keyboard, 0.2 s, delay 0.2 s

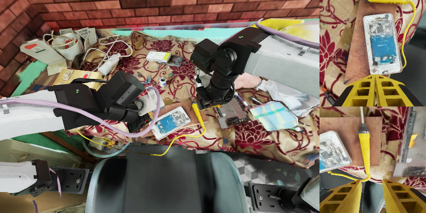R 159 431 214, 1 100 -4, 97 0 24, 29. L -55 432 174, 49 85 20, 39 0 -92, 0. Camera 547, -3 89 44, 100 4 0

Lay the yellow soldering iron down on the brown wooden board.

esc
